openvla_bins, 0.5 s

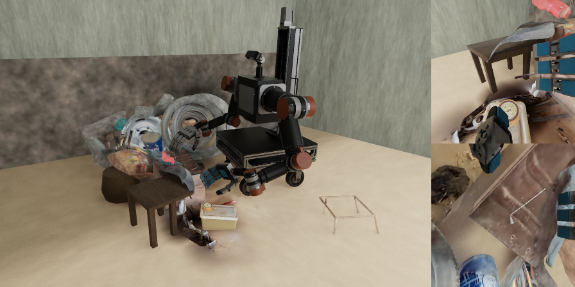R -224 42 2227, -15 86 49, 90 -8 43, 125, tips -102 -39 148, -154 -187 136, -124 -204 134, -96 -223 131. L -13 263 1644, -71 61 -36, -67 -41 62, 73, tips -102 56 141, -118 145 144, -88 158 142, -58 170 138. Camera 1035, 0 -94 -34

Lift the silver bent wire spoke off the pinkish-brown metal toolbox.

128 137 132 128 128 128 232 128 128 128 128 128 128 128 128 128 128 128 128 128 128 128 128 128 128 132 128 128 128 128 128 128 128 128 128 128 128 128
